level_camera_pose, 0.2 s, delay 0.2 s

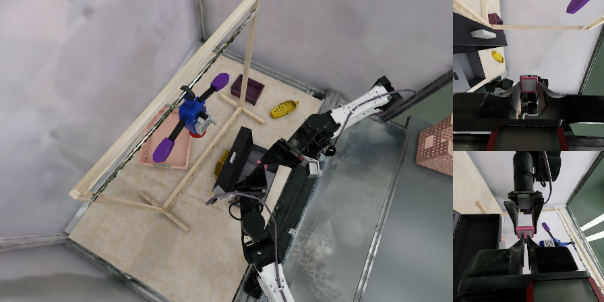R 123 705 186, -68 -6 -74, -1 -100 9, 6. L 101 703 164, -3 7 100, 0 -100 7, 40. Camera 1007, 0 95 31, 100 0 0
R531676297432494426499400509006 L525676291497507600500400507040

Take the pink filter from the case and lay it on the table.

R531677297432495426499400508000 L525677291496508600500400508056
